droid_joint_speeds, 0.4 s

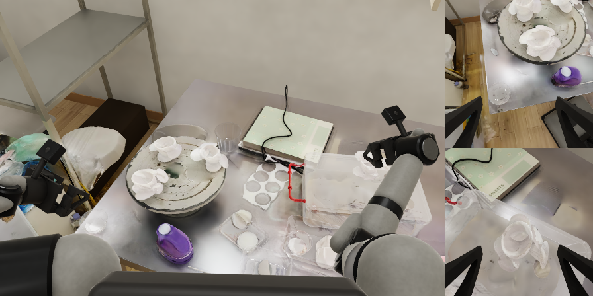R joints -27 -1 40 -79 -59 33 -78, 616 -397 205, 62 24 -75, 37 -93 0, 90. L joints -55 96 -70 -106 66 7 -25, 413 385 270, 62 -35 -71, -50 -87 -1, 88. Camera -92 -7 906, 71 5 -70, 4 -100 -3

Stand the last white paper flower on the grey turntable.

[-0.03, 0.00, 0.00, 0.12, 0.03, -0.05, 0.08, 0.06, 0.00, 0.00, 0.00, 0.00, 0.00, 0.00, 0.00, 0.00]
